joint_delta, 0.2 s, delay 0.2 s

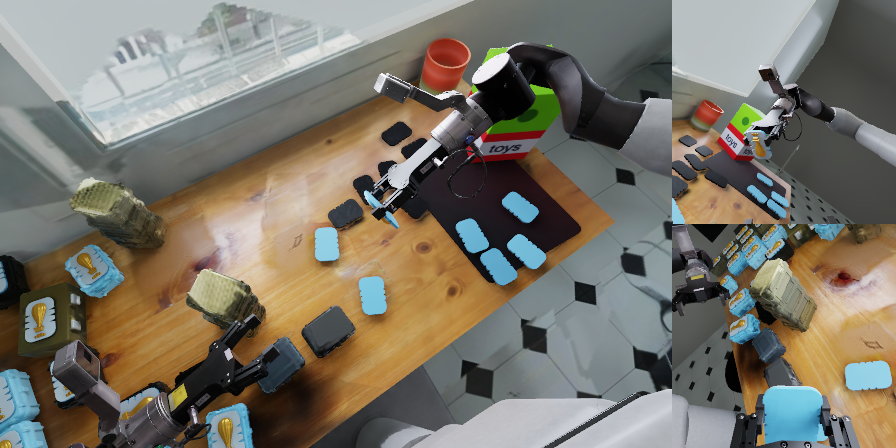R joints 91 62 -99 -89 83 42 57, 407 -129 232, -8 85 -53, 75 -29 -59, 50. L joints -86 87 126 -115 -100 -9 -56, 296 133 243, 21 -97 7, -79 -12 61, 70. Camera 181 80 772, 37 -21 -90, -48 -88 1

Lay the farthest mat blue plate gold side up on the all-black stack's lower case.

R475510527443602474443479 L572443471487435431518500
